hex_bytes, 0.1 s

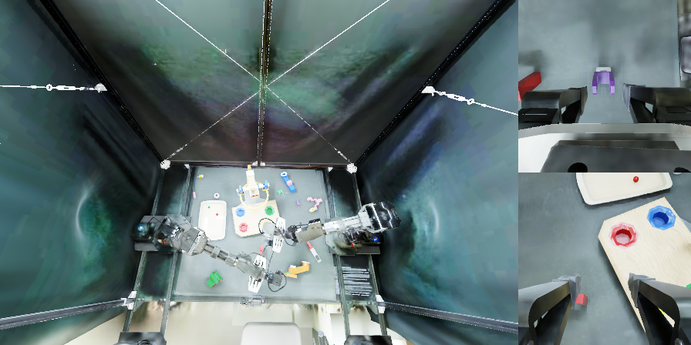R 49 1078 193, -66 74 14, 23 1 97, 42. L 9 1187 27, 1 100 -1, -26 -1 -96, 36. Camera 1240, 2 90 44, 100 -2 0

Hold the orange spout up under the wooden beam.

77879D7CB8327E57C24EF7787EA85E80E7F2816657
